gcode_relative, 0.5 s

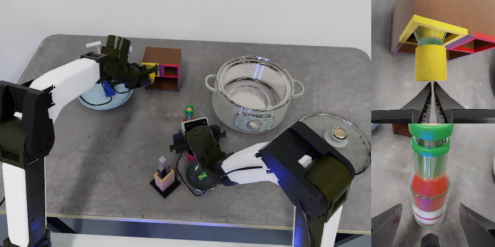R 389 -34 41, 82 28 -49, 32 -95 0, 63. L 529 112 101, 50 -40 -77, -2 -89 46, 0. Camera -78 -30 726, 58 2 -81, 5 -100 1

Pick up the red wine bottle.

T1 G91 G1 X11.2 Y4.0 Z-7.4 A0.0 B0.0 C0.0 S63.9
